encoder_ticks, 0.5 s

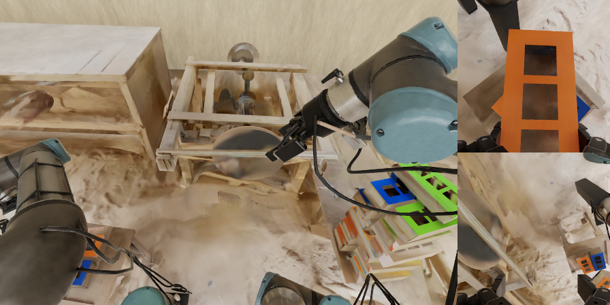R joints 70 -121 86 -59 -57 -84, 299 -63 532, 23 49 -84, -91 42 0, 87. L joints 134 -87 105 -92 -90 0, 206 638 185, -19 -18 -97, -70 71 0, 82. Camera -71 37 896, 68 2 -73, 4 -100 1
2842,670,3030,1381,1399,1094,87,3577,1055,3241,997,1022,2047,82

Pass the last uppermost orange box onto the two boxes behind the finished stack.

2842,671,3030,1381,1399,1093,88,3439,1033,3199,1028,1000,1875,70
